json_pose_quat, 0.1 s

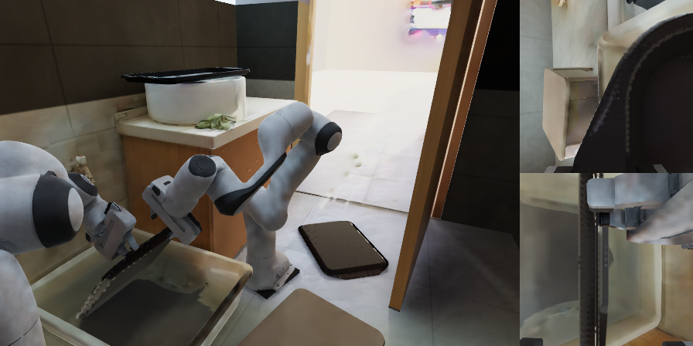R 187 -104 375, 61 -3 -79, 79 -5 61, 66. L 223 -11 331, -81 0 -58, 58 -3 -81, 32. Camera -418 477 864, 40 -83 -38, -90 -44 0
{"right": {"position": [0.187, -0.104, 0.375], "rotation": [0.235, 0.689, 0.649, 0.223], "gripper": 0.066}, "left": {"position": [0.223, -0.011, 0.331], "rotation": [0.319, -0.638, -0.620, 0.327], "gripper": 0.032}}

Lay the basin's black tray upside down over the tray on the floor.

{"right": {"position": [0.209, -0.095, 0.352], "rotation": [0.247, 0.675, 0.653, 0.238], "gripper": 0.059}, "left": {"position": [0.244, -0.017, 0.329], "rotation": [0.340, -0.635, -0.612, 0.327], "gripper": 0.026}}
